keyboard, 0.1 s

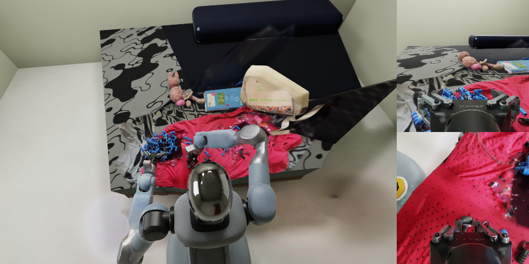R -94 1356 602, -30 94 -17, -51 0 86, 24. L -300 1207 690, 6 26 96, 100 -1 -6, 103. Camera 1365, -2 84 55, 100 2 0

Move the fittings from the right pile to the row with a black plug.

R> z13
